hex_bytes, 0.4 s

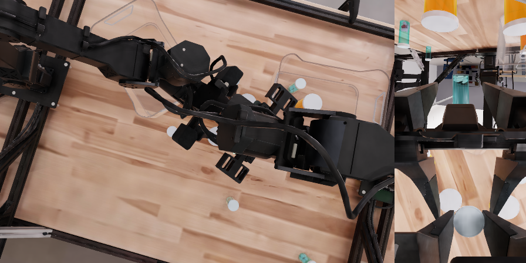R 83 539 47, -30 93 22, 59 0 81, 26. L 75 580 51, 73 43 -53, 58 1 81, 62. Camera 726, 1 100 7, 100 -1 0

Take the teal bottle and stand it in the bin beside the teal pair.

5C6A0C6758627F16F2FFF9969856E3726B1773724C
